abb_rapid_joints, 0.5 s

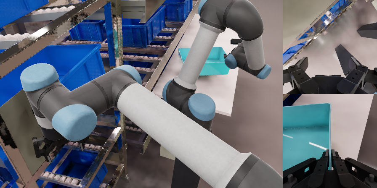R joints -301 -65 120 -168 -56 -46, -70 -878 166, 30 -57 -77, -92 -39 -7, 5. L joints -204 -117 115 -89 -91 17, 328 239 408, 1 -3 -100, -67 -75 1, 85. Camera -41 565 1011, 28 -71 -65, -93 -37 0
T_ROB_R: MoveAbsJ [-301.0,-65.3,120.1,-167.9,-56.4,-46.2], vmax, fine, tool0;
T_ROB_R: g_MoveTo 5.1;
T_ROB_L: MoveAbsJ [-204.0,-117.3,115.1,-89.0,-91.1,17.4], vmax, fine, tool0;
T_ROB_L: g_MoveTo 84.9;

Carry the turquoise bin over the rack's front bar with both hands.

T_ROB_R: MoveAbsJ [-300.1,-73.4,120.1,-154.7,-61.1,-47.4], vmax, fine, tool0;
T_ROB_R: g_MoveTo 0.0;
